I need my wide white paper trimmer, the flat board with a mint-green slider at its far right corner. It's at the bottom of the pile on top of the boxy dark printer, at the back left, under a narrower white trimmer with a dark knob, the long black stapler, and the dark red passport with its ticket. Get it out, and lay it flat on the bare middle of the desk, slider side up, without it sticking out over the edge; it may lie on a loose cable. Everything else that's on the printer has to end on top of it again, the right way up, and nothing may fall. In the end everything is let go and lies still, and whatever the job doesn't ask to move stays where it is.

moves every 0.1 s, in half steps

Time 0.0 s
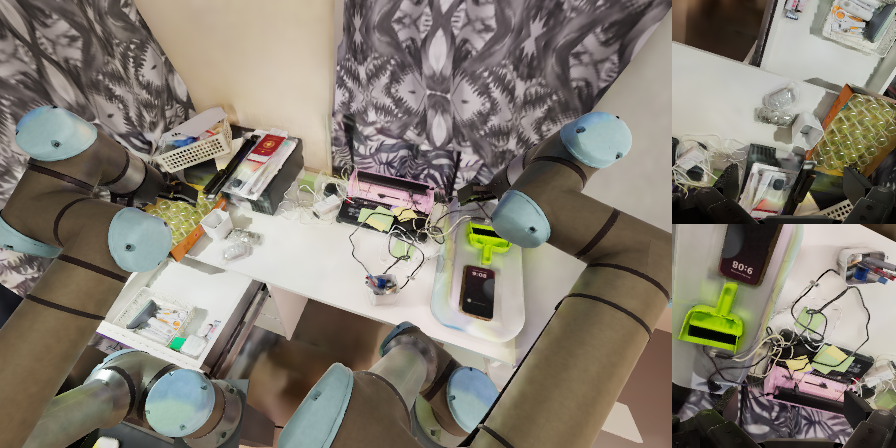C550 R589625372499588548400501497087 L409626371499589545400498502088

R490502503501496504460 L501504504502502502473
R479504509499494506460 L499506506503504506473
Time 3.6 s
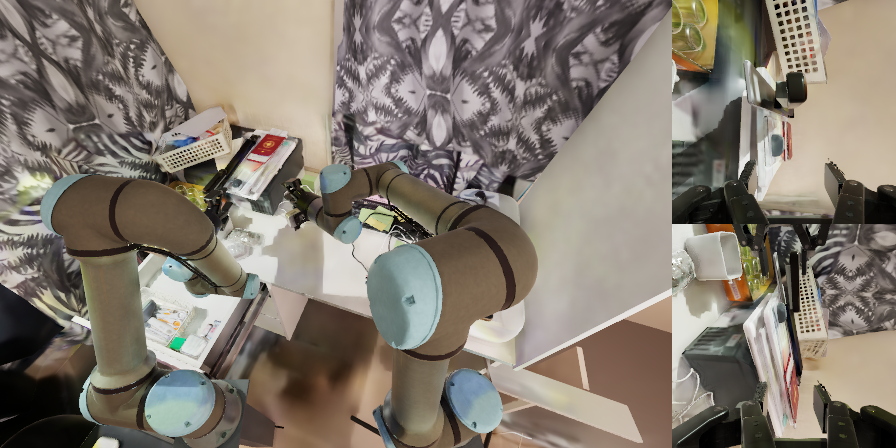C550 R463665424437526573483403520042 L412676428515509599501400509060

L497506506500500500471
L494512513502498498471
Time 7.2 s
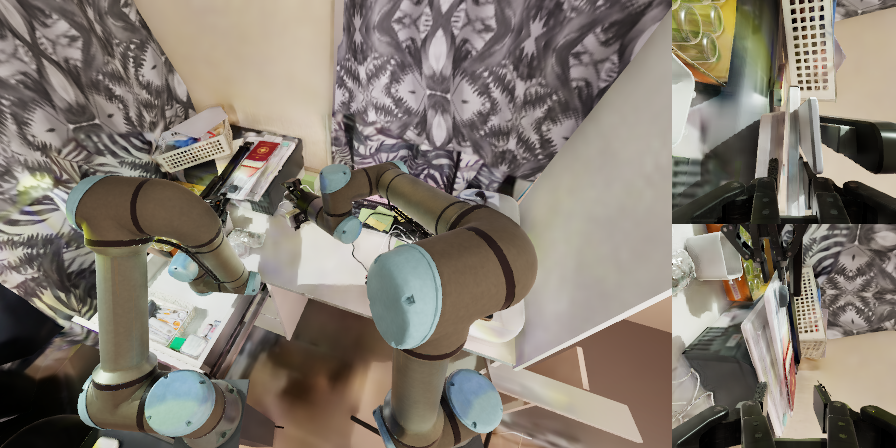C550 R463665424437526573483403520042 L407683434511505599494400506023

L500506500
L500506500
L500506500
L502504500
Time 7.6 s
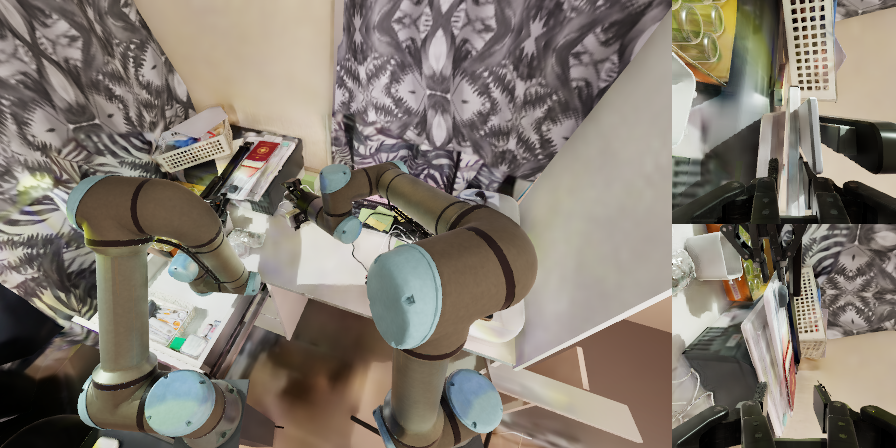C550 R463665424437526573483403520042 L407683434511505599494400506023

hold
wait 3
L499504496
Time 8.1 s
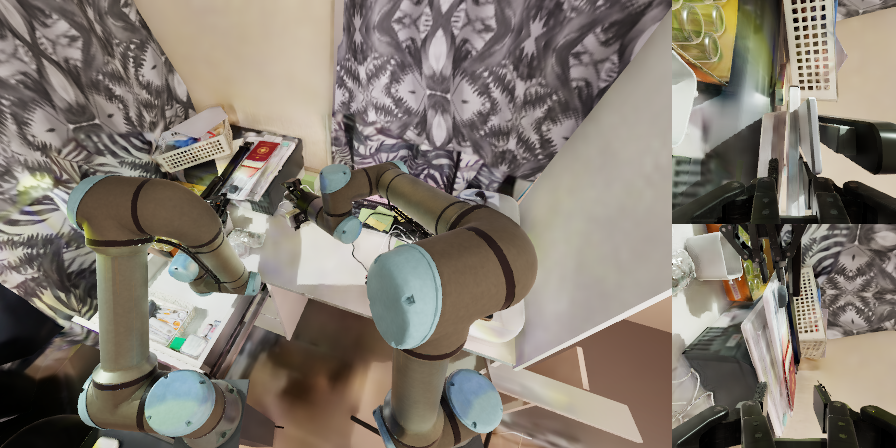C550 R463665424437526573483403520042 L407683433511506599494400506023

L497506492
L496508488
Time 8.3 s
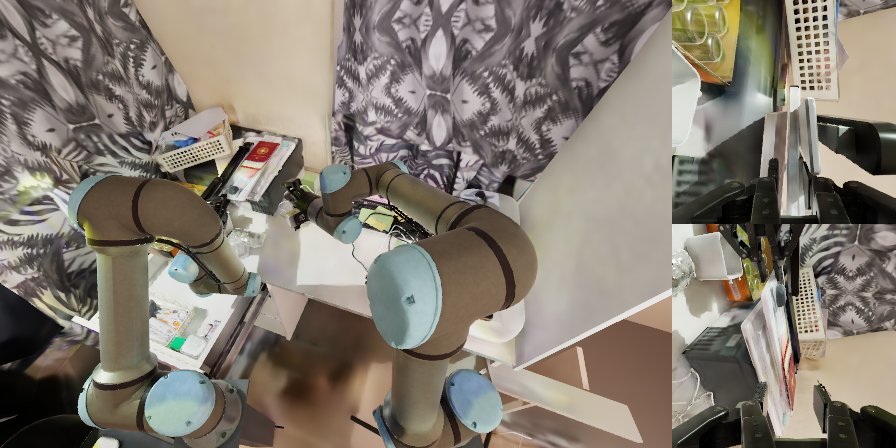C550 R463665424437526573483403520042 L407684433511506599495400507023

L496506488
L497504492502500500538
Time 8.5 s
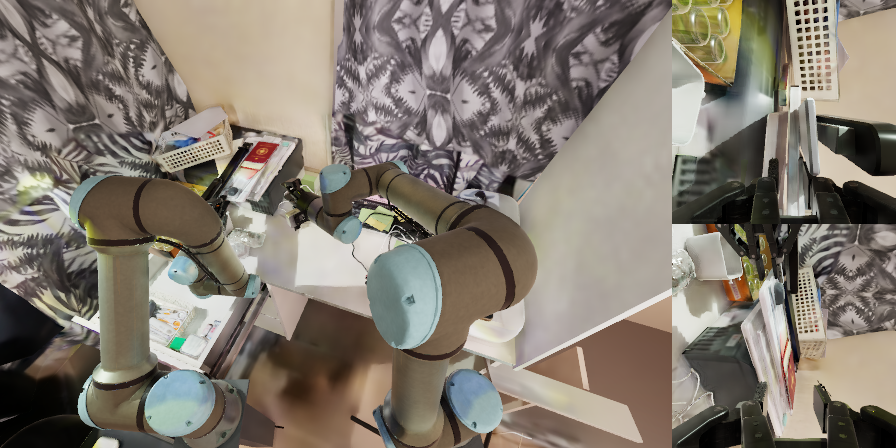C550 R463665424437526573483403520042 L406685432511506599495400506023

L498502496502500500538
L500500500500500500538
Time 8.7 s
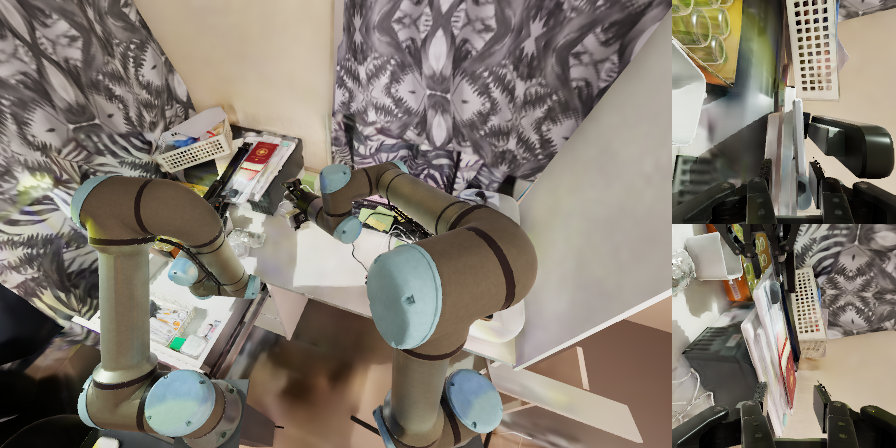C550 R463665424437526573483403520042 L406685432511505599494400506040

L500500500500500500526
L500500500500500500513
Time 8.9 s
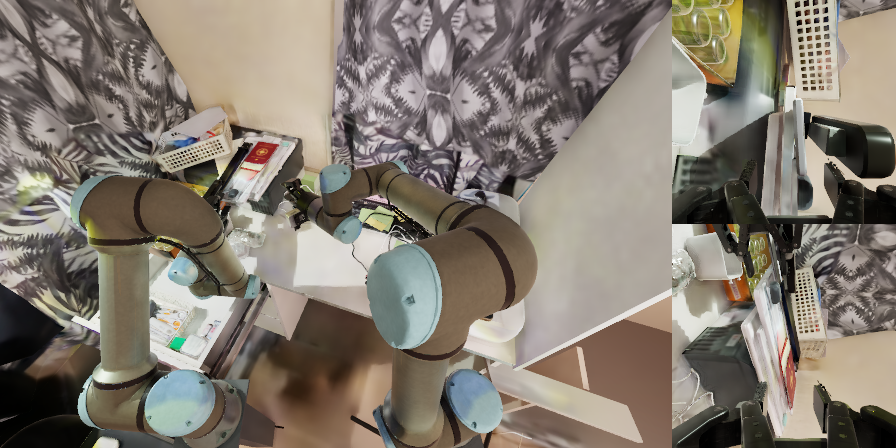C550 R463665424437526573483403520042 L406685432511505599495400506060

hold
hold
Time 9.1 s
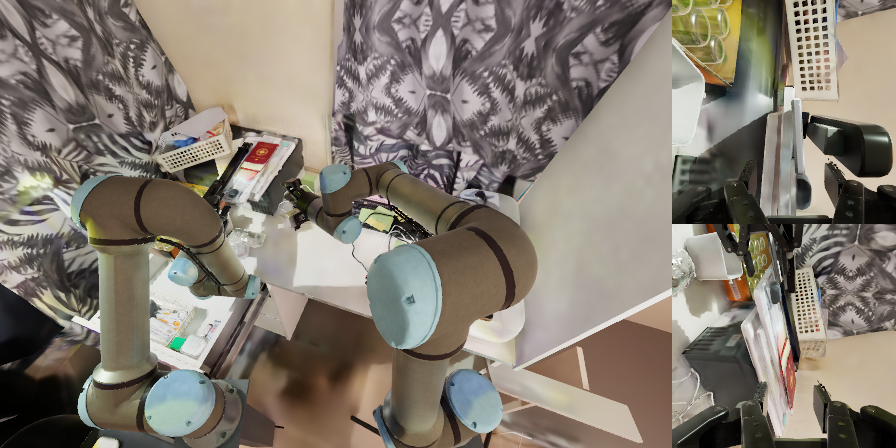C550 R463665424437526573483403520042 L406685431511505599495400506060

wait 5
L508498503498500500500
L517494506
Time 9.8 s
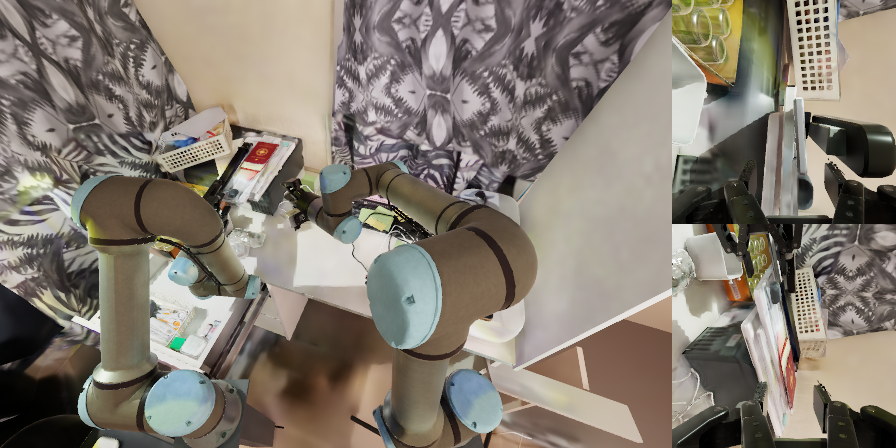C550 R463665424437526573483403520042 L407685432511506599495400506060

L532488516496498501500
L540484525494498501500
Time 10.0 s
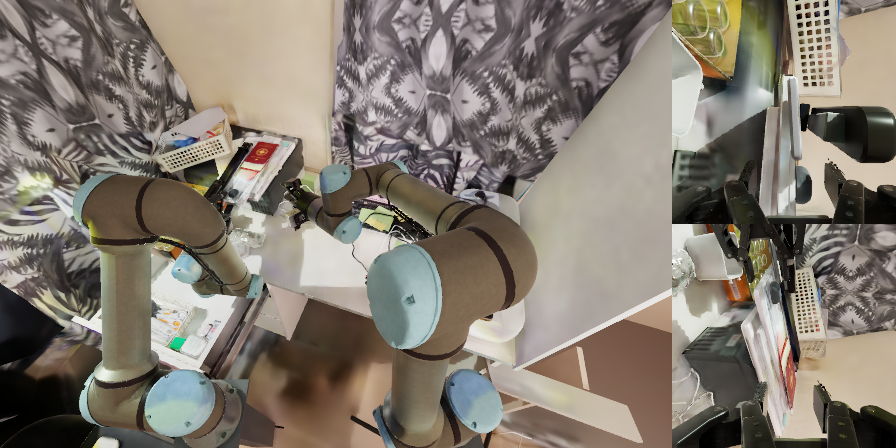C550 R463665424437526573483403520042 L409684433511507599495400507060

L533488538
L520494546
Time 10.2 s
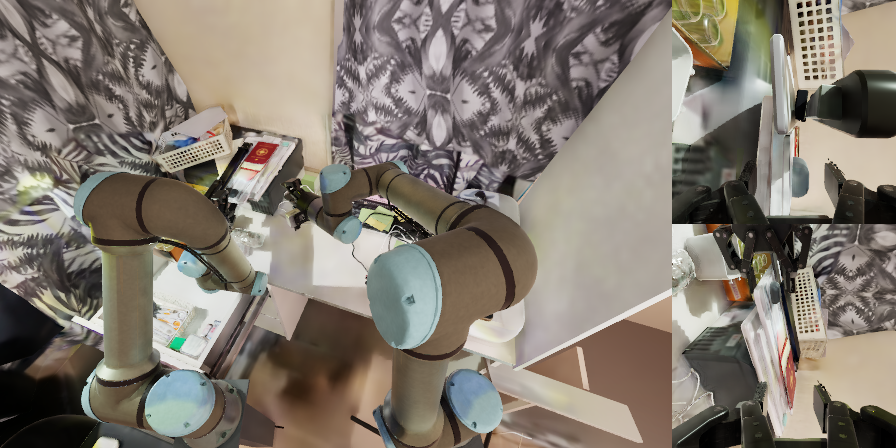C550 R463665424437526573483403520042 L413683437511509599495401509060

L507498541
L506502533
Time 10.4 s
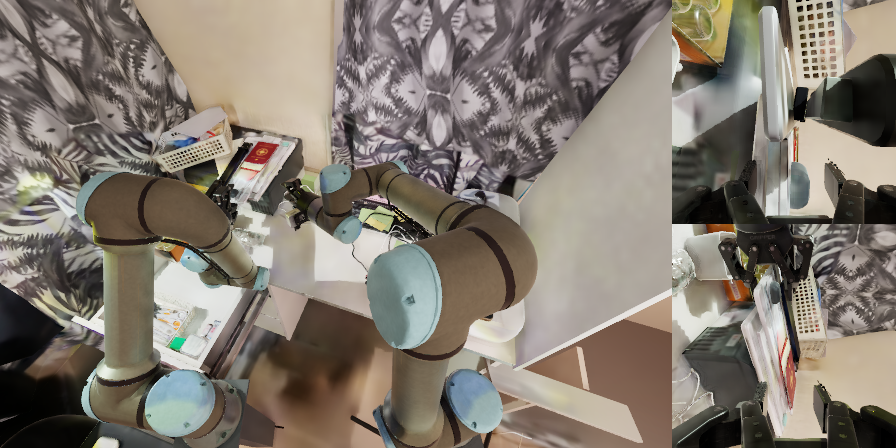C550 R463665424437526573483403520042 L413683441511509599495401509060

L502500516
L501502506
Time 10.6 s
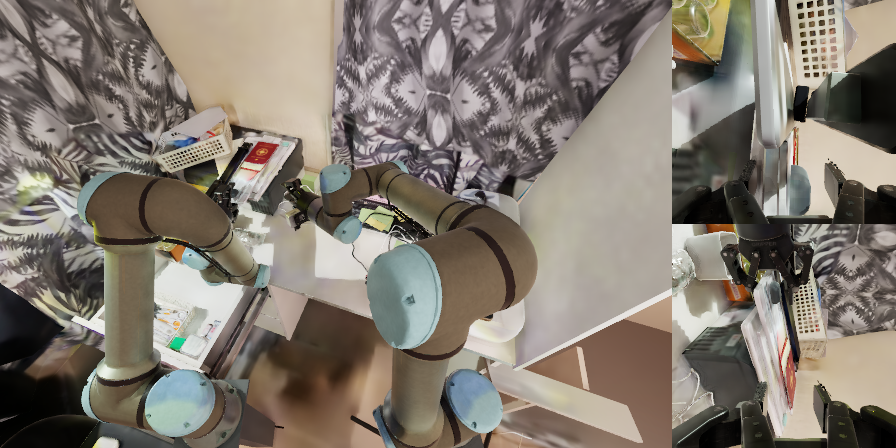C550 R463665424437526573483403520042 L414683442511509599495401509060

hold
hold
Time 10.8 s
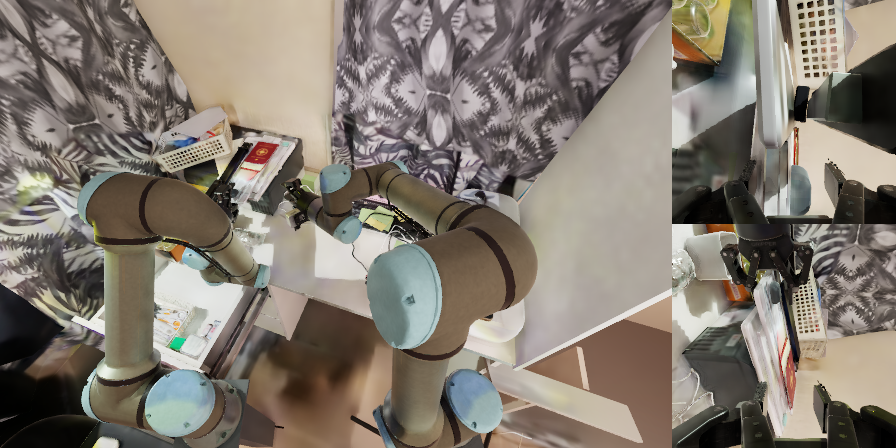C550 R463665424437526573483403520042 L414683442511509599495401509060

L500500500500500500460
L500500500500500500460
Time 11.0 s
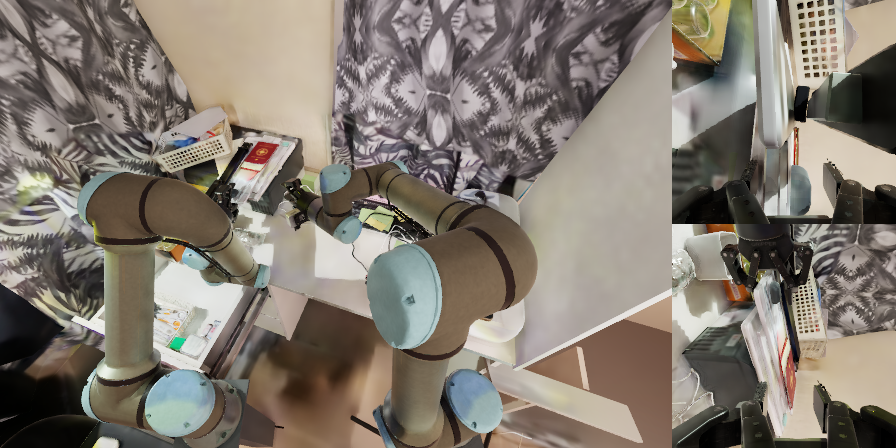C550 R463665424437526573483403520042 L414683442511509599495401509050

L500500500500500500460
L500500500500500500460
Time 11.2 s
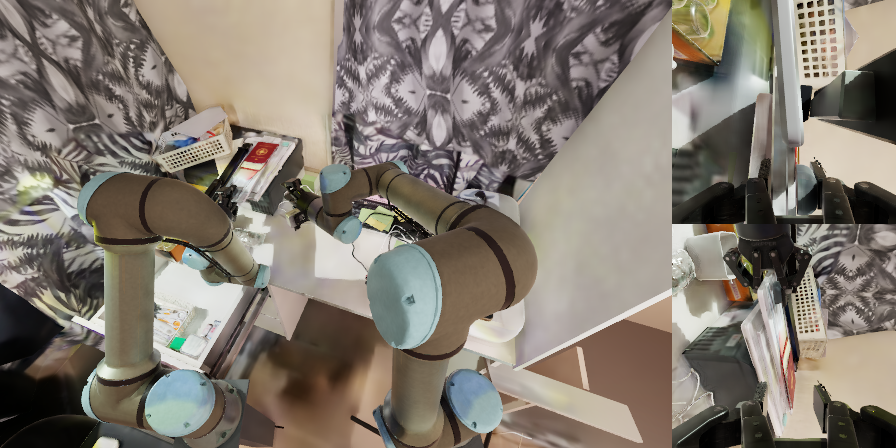C550 R463665424437526573483403520042 L414683442511509599495401509036

L500500500500500500465
L500500500500500500465
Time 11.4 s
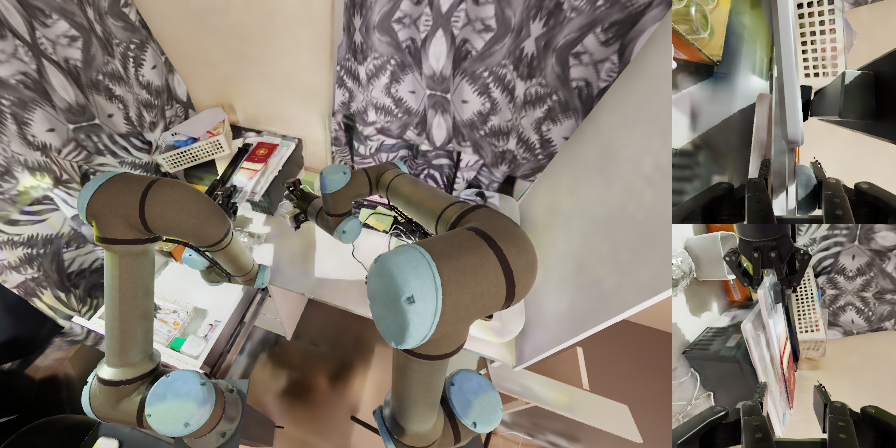C550 R463665424437526573483403520042 L414683442511509599495401509036

L500500500500500500465
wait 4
R494506503502498502500 L500494500
R491512505502494504500 L500488500
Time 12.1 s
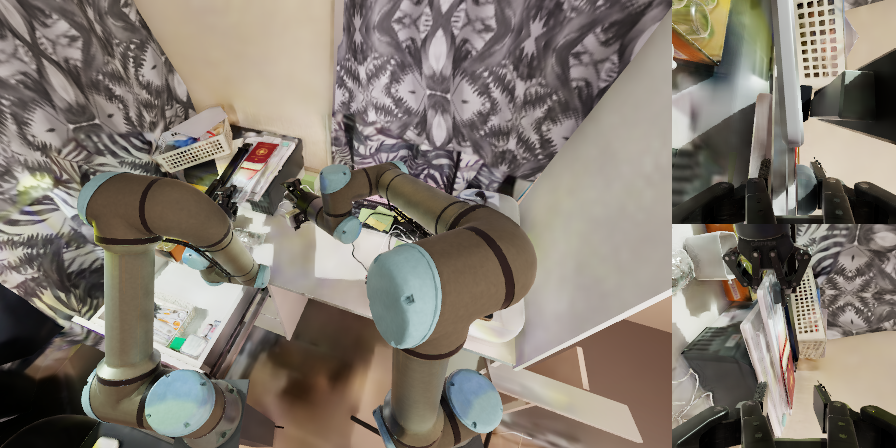C550 R462665424437526573483403520042 L414683442511509599495401509036

R475530509505484507500 L502470498504502499490
R468542514507478509500 L502454498508502499490
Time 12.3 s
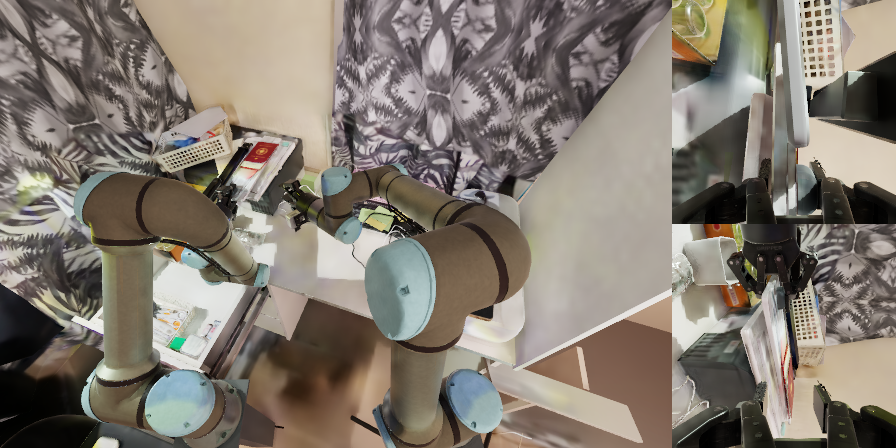C550 R459668425432522570485403517042 L414681442511508599495401509035

R452558520510470513500 L504438498510502499490
R448564523512466515500 L502428498510502499490
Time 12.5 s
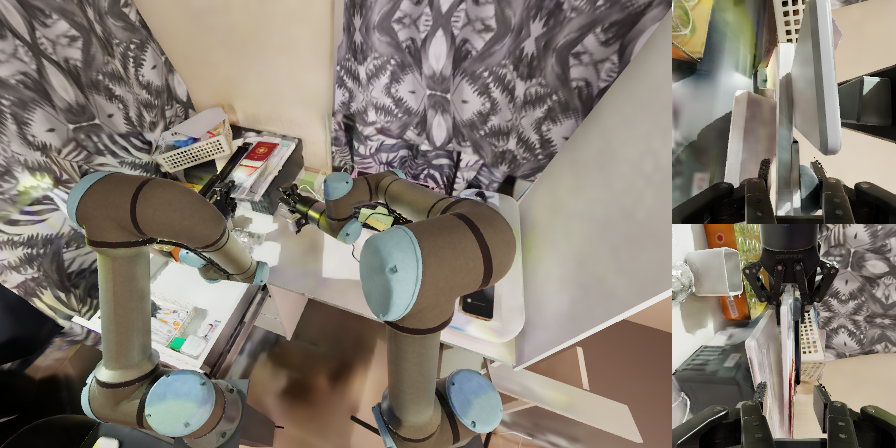C550 R455673427425517563488401512042 L414676442512506599495400507037

R443568525512462517500 L502428498510502499490
R445566525512462517500 L501436496510504499463
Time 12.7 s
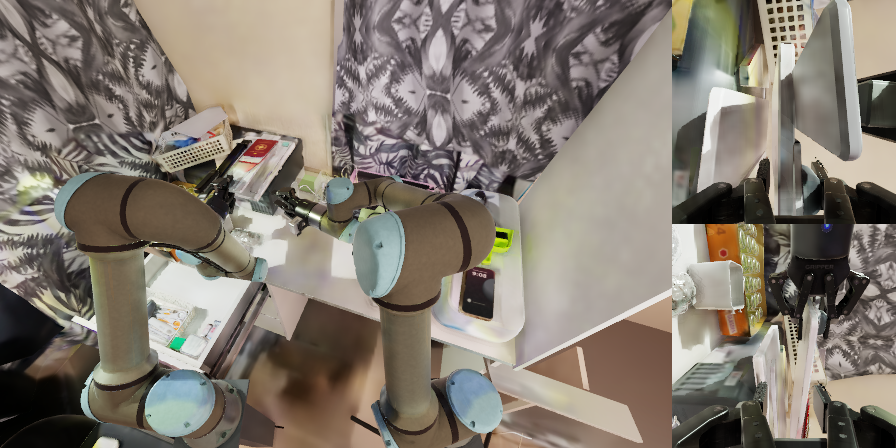C550 R450680429417510554492401507042 L414671442513504599494400505038

R450560522510466515500 L502452498508502499463
R456554520510470513500 L500462498506502499463
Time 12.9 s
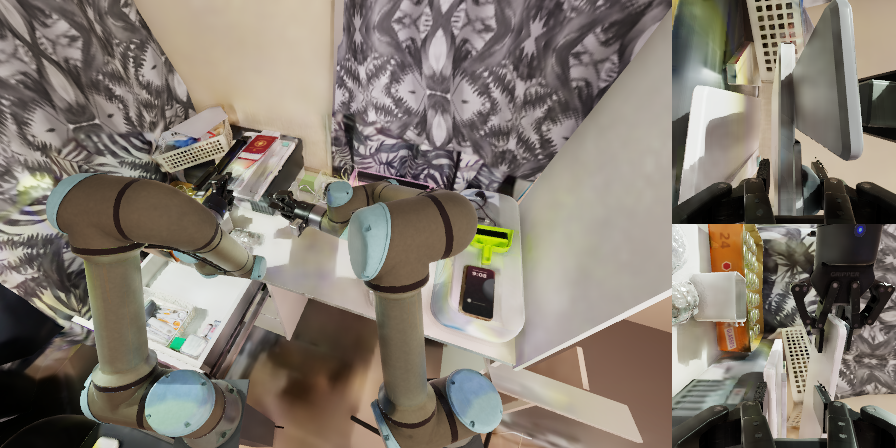C550 R445685431411505545496400503042 L414668441513502599494400503038

R470536514507480509500 L500476500
R479526511505488507500 L500480500
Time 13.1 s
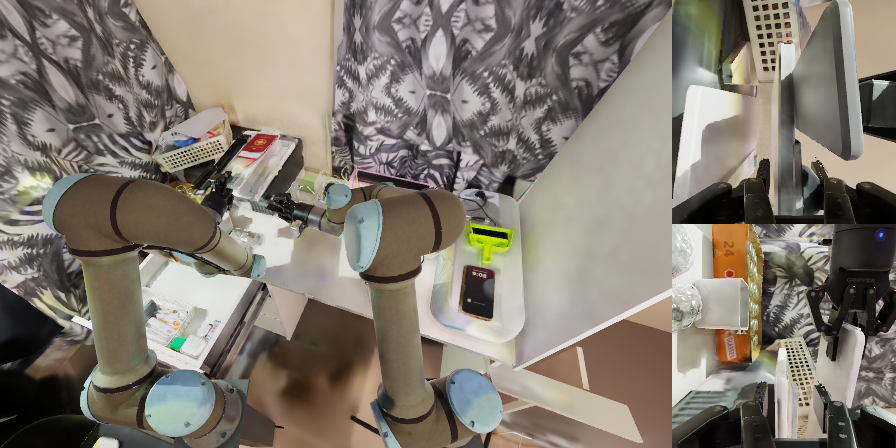C550 R442688432408501540499400500042 L414667441514502599494400503038

R493510505 L502486500
R498504502 L500486500
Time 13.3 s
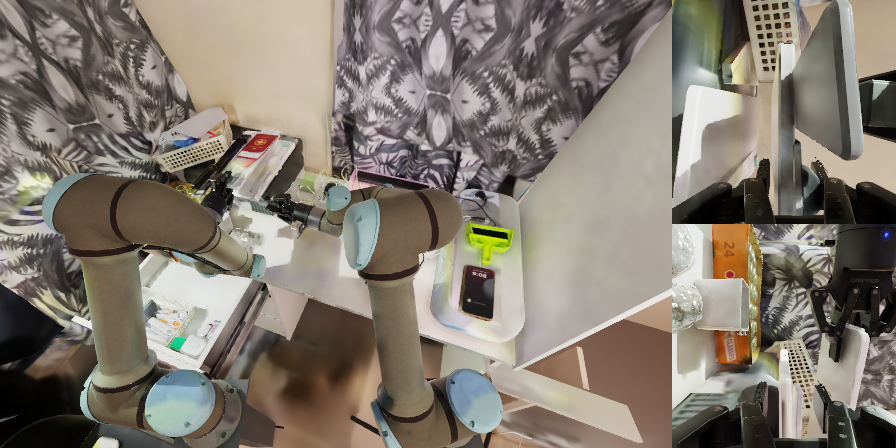C550 R441689433408500538500400500042 L414667441514502599494400503038

L500486500
L500488500
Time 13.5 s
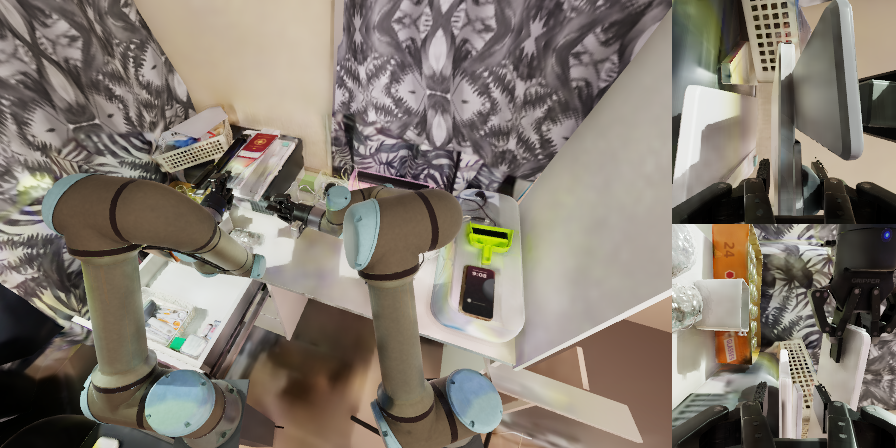C550 R441689433408500538500400500042 L414666441514502599494400503038

L500490500
L500494500
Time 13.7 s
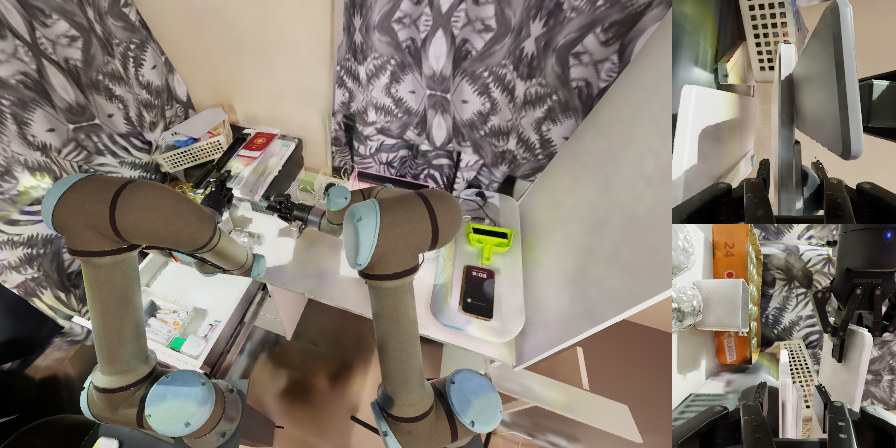C550 R441689433408500538500400500042 L414665441514501599494400502038

L500496500
hold
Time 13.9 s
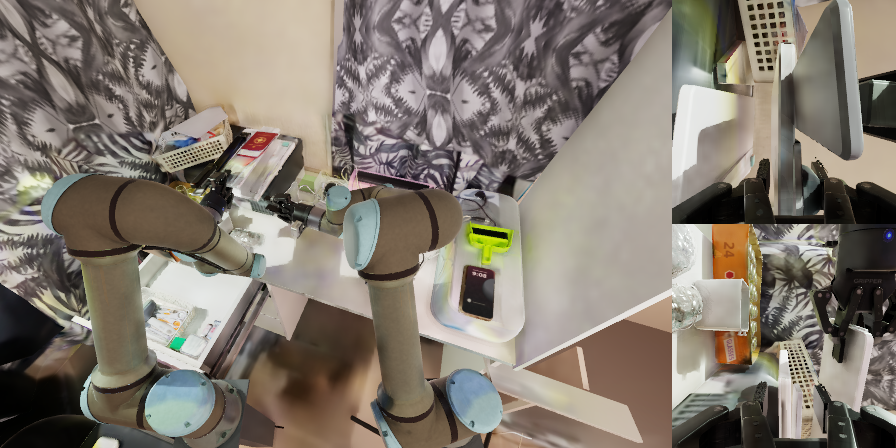C550 R441689433408500538500400500042 L414665441514501599494400502038

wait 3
R488500504
R477500507
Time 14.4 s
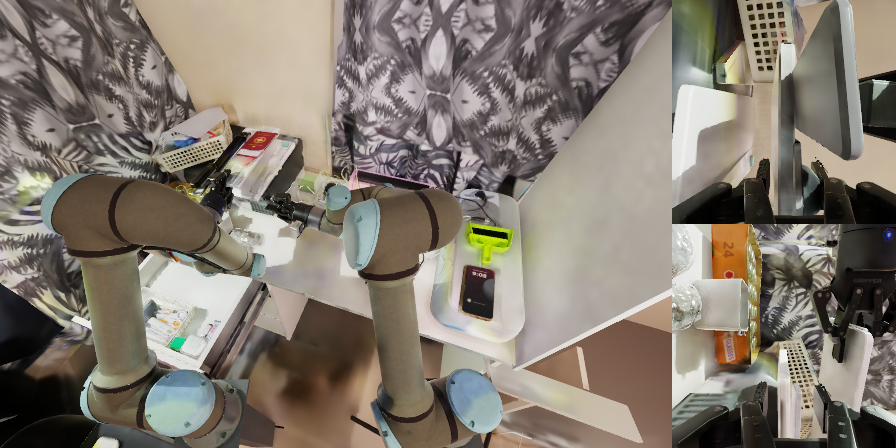C550 R441689433408500538500400500042 L414665441514501599494400501038

R456500516500502500500
R444504519
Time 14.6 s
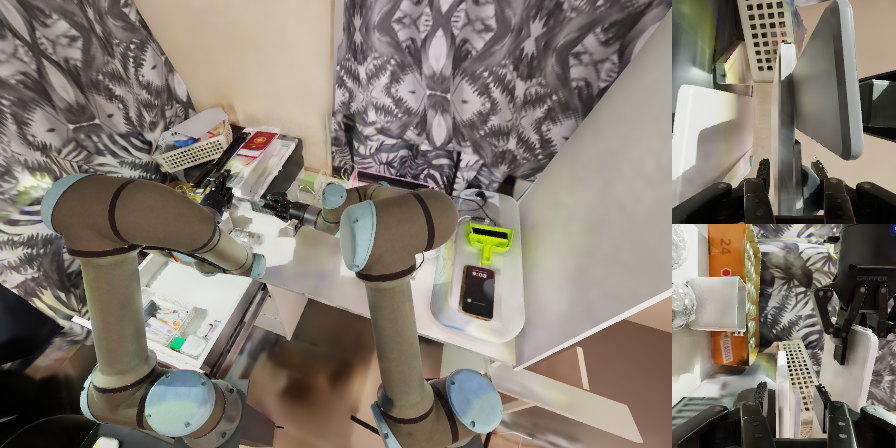C550 R438689434408500539500400499042 L414665441514501599494400501038

R440504522
R446504521
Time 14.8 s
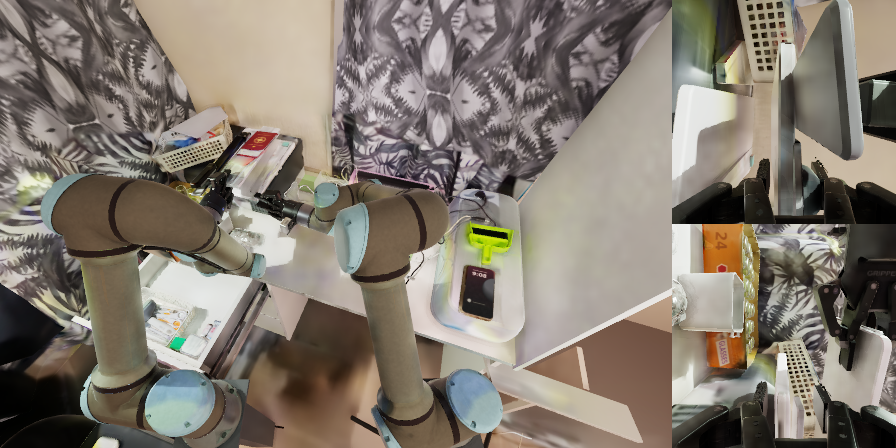C550 R431689437408500539500400499042 L414665441514501599494400501038

R458504517
R466504514
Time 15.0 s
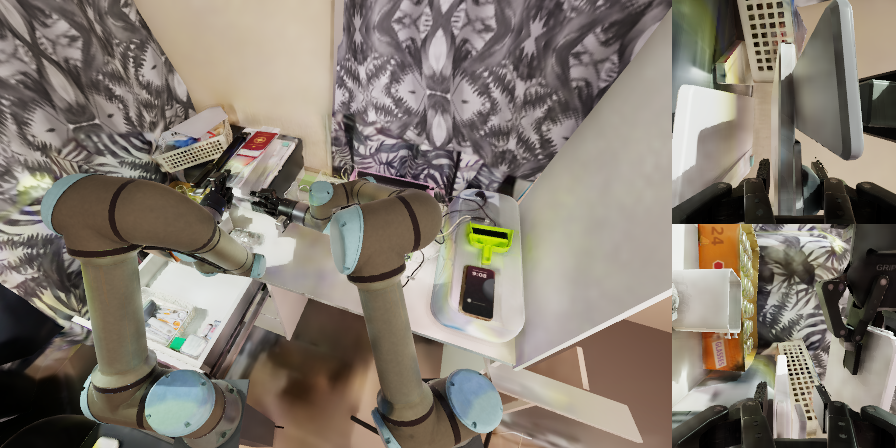C550 R428689438408499539500400499042 L414665441514501599494400501038

R481504506
R490504503
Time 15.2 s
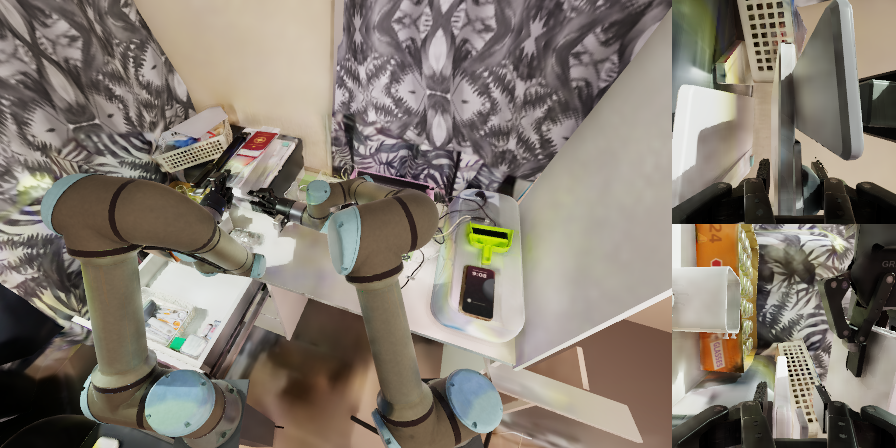C550 R426689439408500539500400499042 L414665441514501599494400501038

R498504500
R498504500
R498504500
R498504500
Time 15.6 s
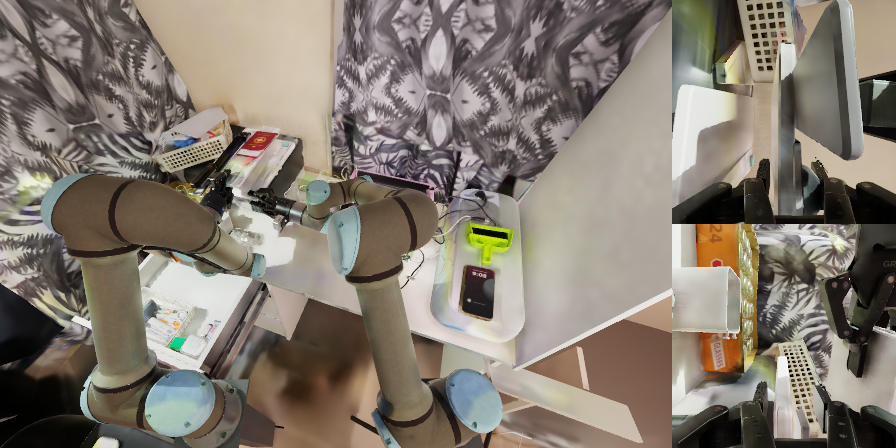C550 R426689439408500539500400500042 L414665441514501599494400501038

hold
hold
hold
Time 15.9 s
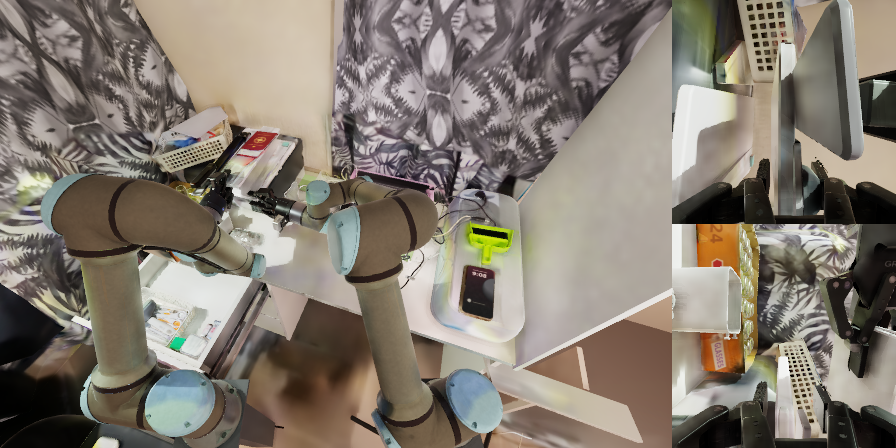C550 R426689439408500539500400500042 L414665441514501599494400501038

R500502500500502500460
R500500500500502500460
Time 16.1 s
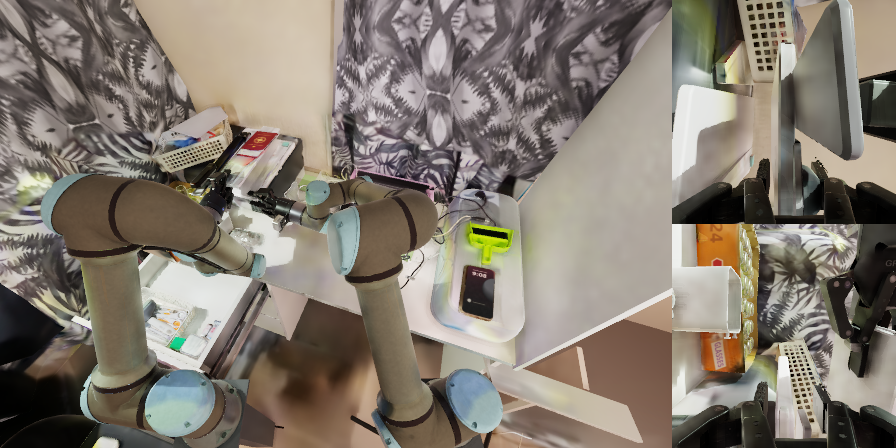C550 R426689439408500540500400500034 L414665441514501599494400501038

R502500498500502500460
R500498498500500500473
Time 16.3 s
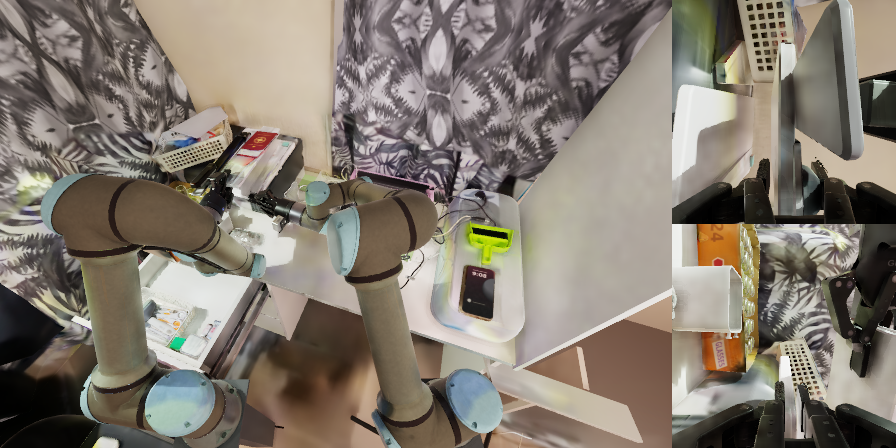C550 R426690439408500540500400500011 L414665441514501599494400501038

R500498498500500500487
R500496500500500500491
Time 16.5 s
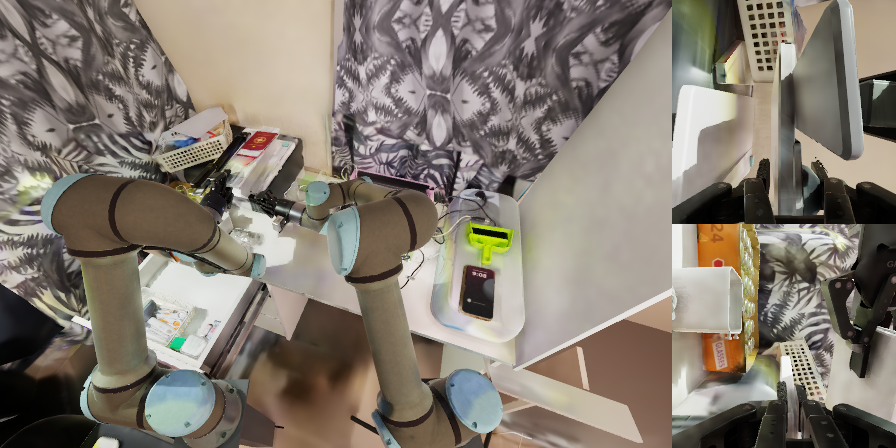C550 R426689439408500540500400500009 L414665441514501599494400501038

R500498500500500500491
R500498500500500500491
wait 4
R500490502497500494491
R500482502497500490491
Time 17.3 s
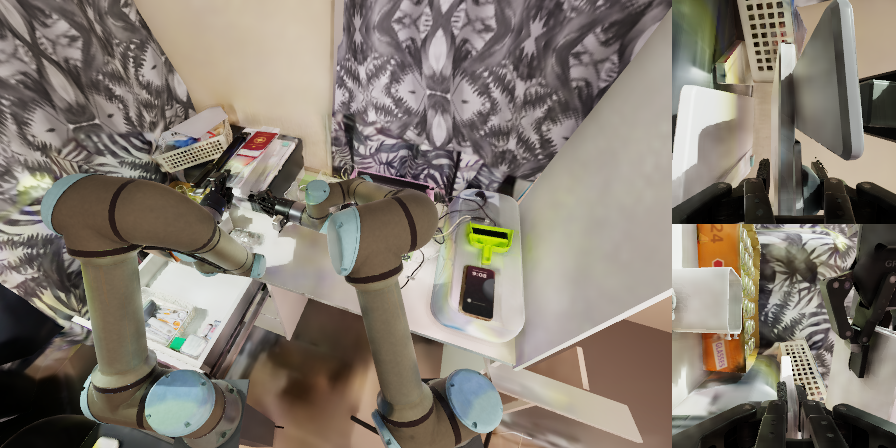C550 R426688439408502540498400501009 L414665441514501599494400501038

R507476491494500487491
R514478482495500489491
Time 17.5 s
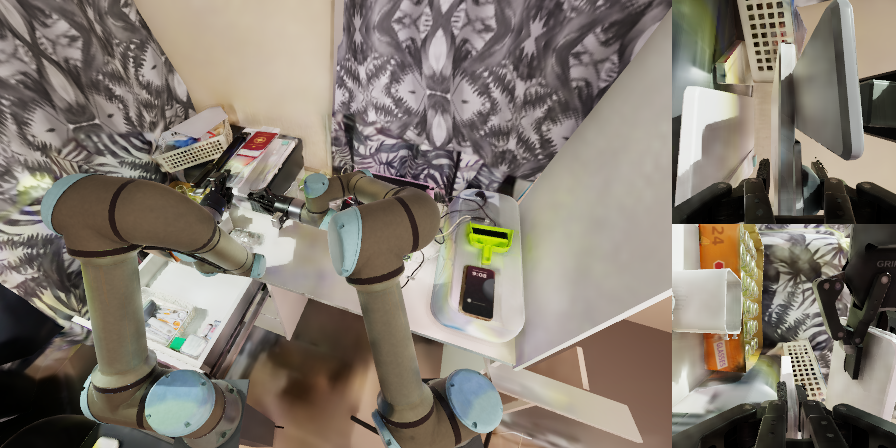C550 R426686438408506540494400503009 L414665441514501599494400501038

R527484462497500492491
R538496451
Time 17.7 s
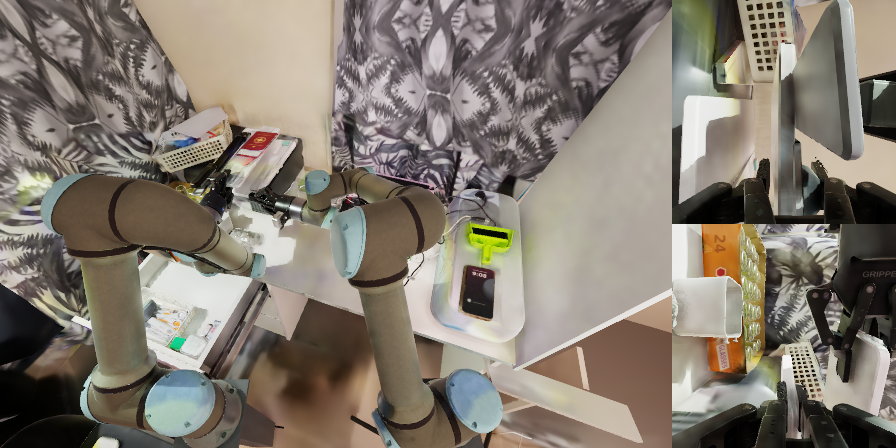C550 R429685435409509540492400503009 L414665441514501599494400501038

R542506446502500502491
R536508453503500506491
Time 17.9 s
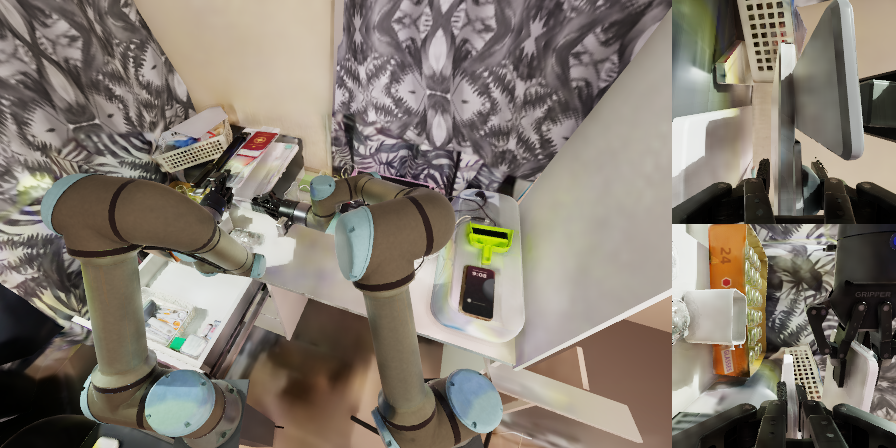C550 R433685430408508540493400503009 L414665441514501599494400501038

R523516471503500510491
R512518484504500512491
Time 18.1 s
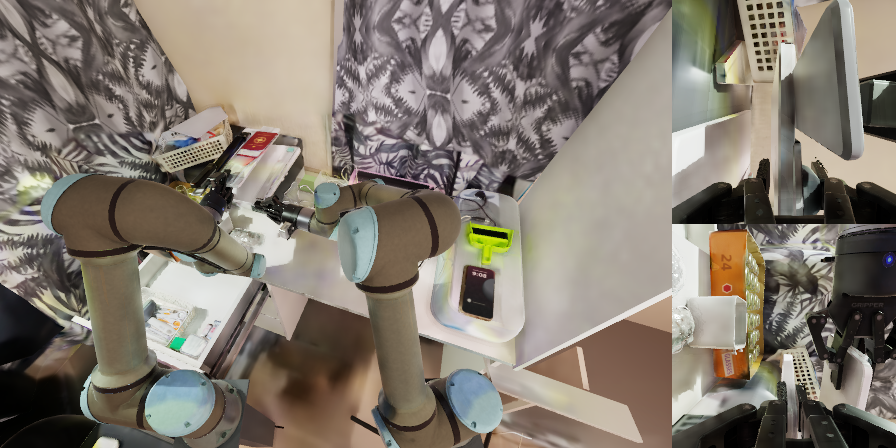C550 R434686427408504540496400501009 L414665441514501599494400501038

R504514498503500508491
R502512500
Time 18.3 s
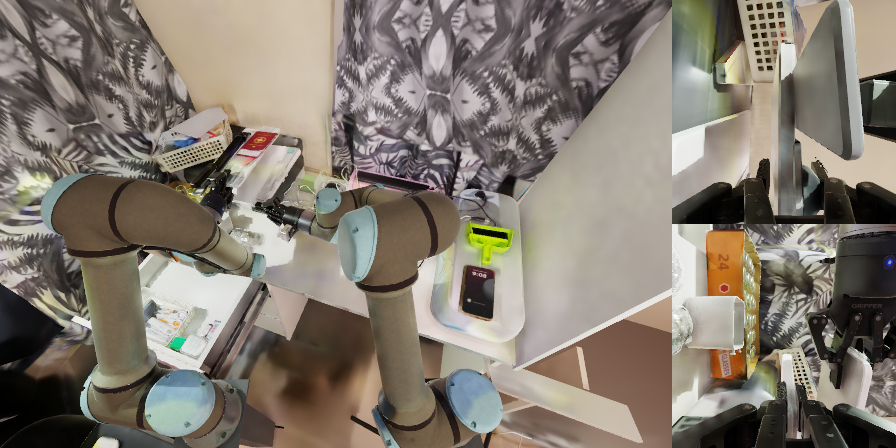C550 R435687427408501540499400500009 L414665441514501599494400501038

R500508500
R500508500
R502506500
R502506500
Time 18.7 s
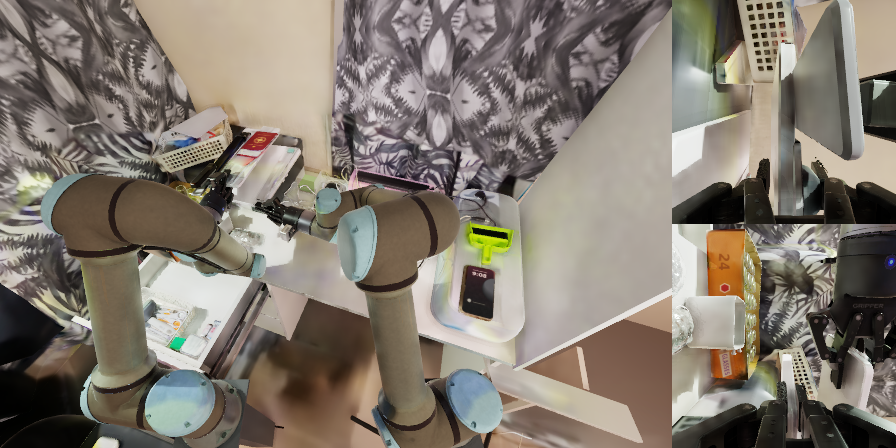C550 R435687427408501540499400500009 L414665441514501599494400501038

R502506500
hold
